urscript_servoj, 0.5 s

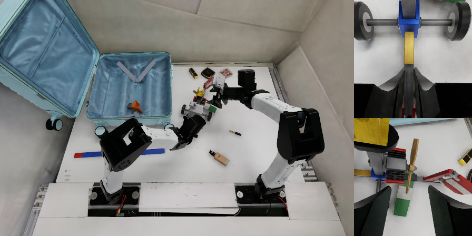R joints 10 102 67 -4 -49 -49, 427 -120 128, 36 83 -42, 93 -27 26, 59. L joints -56 112 58 15 -30 -22, 325 -35 27, 79 -27 -55, -33 -94 -1, 14. Camera -115 39 850, 51 0 -86, -1 -100 -1
servoj([0.1735, 1.7815, 1.1632, -0.0748, -0.8561, -0.8555]) # right
rq_move(96) # right
servoj([-0.9787, 1.9508, 1.0118, 0.2594, -0.5232, -0.3757]) # left
rq_move(218) # left

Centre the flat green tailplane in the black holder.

servoj([0.0108, 1.8161, 1.0275, -0.0326, -0.9493, -0.7350]) # right
rq_move(98) # right
rq_move(255) # left
